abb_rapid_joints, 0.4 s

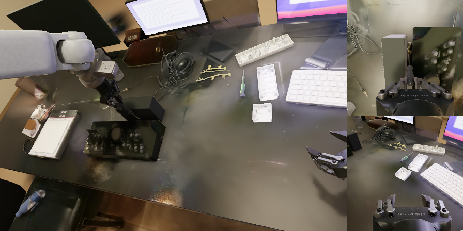R joints -37 -7 -35 125 69 -7 -4, 397 -256 157, 61 48 -64, 62 -79 0, 61. L joints -62 -62 140 -90 -55 22 44, 506 370 164, 5 22 -97, -100 -2 -6, 19. Camera 146 -206 710, 44 48 -76, 23 -88 -41
T_ROB_R: MoveAbsJ [-37.5,-6.8,-35.4,124.9,68.5,-7.5,-4.0], vmax, fine, tool0;
T_ROB_R: g_MoveTo 60.7;
T_ROB_L: MoveAbsJ [-61.9,-62.4,139.7,-89.7,-55.2,22.2,44.4], vmax, fine, tool0;
T_ROB_L: g_MoveTo 19.2;

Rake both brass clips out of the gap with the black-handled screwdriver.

T_ROB_R: g_MoveTo 61.3;
T_ROB_L: MoveAbsJ [-61.6,-63.1,140.2,-90.0,-54.9,23.0,44.4], vmax, fine, tool0;
T_ROB_L: g_MoveTo 0.0;
